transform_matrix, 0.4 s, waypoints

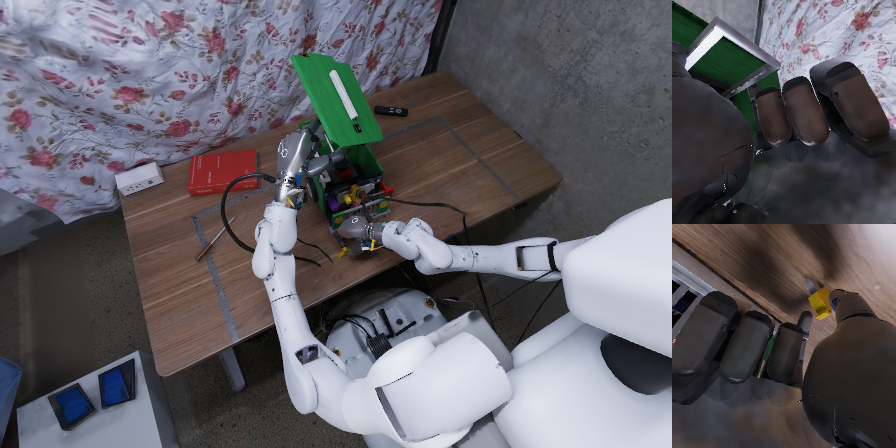R 430 106 29, 0 2 -100, -100 -3 0, 25, tips -62 -144 231, -61 -178 229, -25 -142 141, -5 -144 132, 11 -151 128. L 560 70 373, 20 -93 -30, 89 4 45, 63, tips -78 128 218, -82 207 221, -35 149 126, -22 154 116, -3 163 109. Camera 30 341 963, 46 -23 -86, -45 -89 0
right matrix: 0.028 -1.000 -0.004 0.430 -0.999 -0.028 0.019 0.106 -0.019 0.003 -1.000 0.029; gripper: 0.025; thumb: -0.062 -0.144 0.231; index: -0.061 -0.178 0.229; middle: -0.025 -0.142 0.141; ring: -0.005 -0.144 0.132; little: 0.011 -0.151 0.128
left matrix: 0.408 0.891 0.198 0.560 0.359 0.043 -0.932 0.070 -0.840 0.451 -0.302 0.373; gripper: 0.063; thumb: -0.078 0.128 0.218; index: -0.082 0.207 0.221; middle: -0.035 0.149 0.126; ring: -0.022 0.154 0.116; little: -0.003 0.163 0.109

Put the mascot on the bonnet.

right matrix: 0.030 -1.000 -0.005 0.429 -0.999 -0.030 0.021 0.106 -0.021 0.004 -1.000 0.021; gripper: 0.027
left matrix: 0.409 0.891 0.197 0.560 0.358 0.042 -0.933 0.069 -0.839 0.452 -0.302 0.373; gripper: 0.021; index: -0.081 0.207 0.221
